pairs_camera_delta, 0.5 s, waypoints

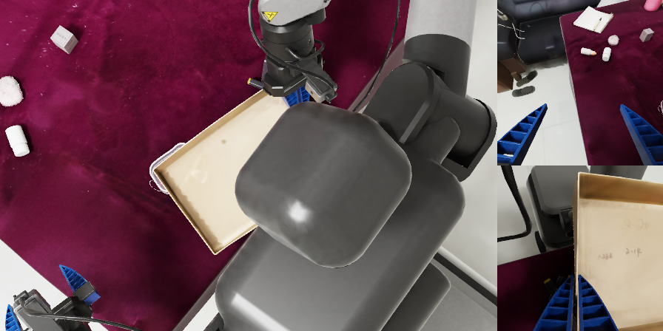R 98 -110 1426, 18 65 74, -79 54 -28, 6. L -352 213 1236, -51 -51 69, 78 -61 12, 102. Camera 1492, 0 -15 -99

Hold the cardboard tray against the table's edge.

R: position x=+139 y=-96 z=+17 rotation rx=+0.2 ry=-1.7 rz=-13.0 grip=-6
